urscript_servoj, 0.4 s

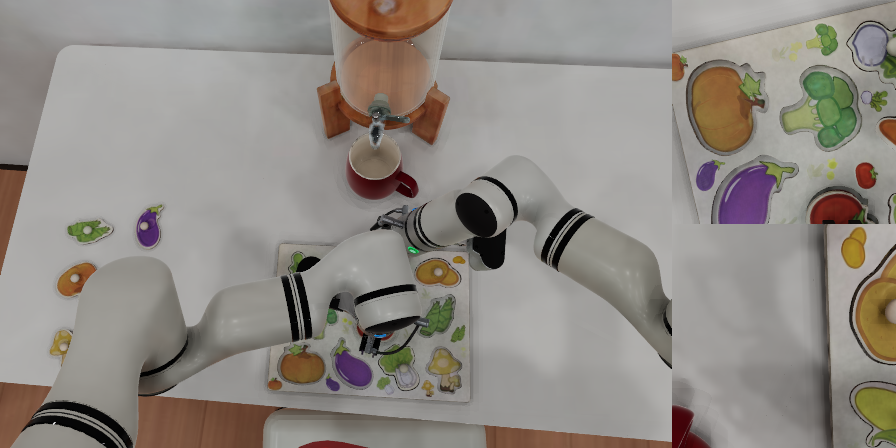R joints 57 111 -137 -48 77 50 135, 350 10 16, 5 39 -92, -99 13 0, 0. L joints -63 -123 140 67 -50 -80 -152, 238 2 27, 0 0 -100, 96 -27 0, 13. Camera 156 18 836, 28 5 -96, 0 -100 -5
servoj([0.9935, 1.9426, -2.3951, -0.8408, 1.3439, 0.8664, 2.3559]) # right
rq_move(255) # right
servoj([-1.1056, -2.1502, 2.4377, 1.1772, -0.8742, -1.4040, -2.6489]) # left
rq_move(201) # left

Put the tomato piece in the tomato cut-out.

servoj([0.9889, 1.9401, -2.4030, -0.8458, 1.3406, 0.8654, 2.3591]) # right
servoj([-1.1450, -2.1298, 2.5017, 1.1465, -0.9398, -1.3398, -2.6815]) # left
rq_move(150) # left
